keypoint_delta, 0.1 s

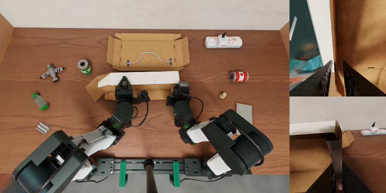R 154 689 291, -2 24 97, 100 0 3, 9. L -76 620 282, -3 13 99, -1 99 -13, 28. Camera 790, 1 95 32, 100 -1 0

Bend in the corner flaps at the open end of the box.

R500500500508500501491500500 L501495474497503498496513499
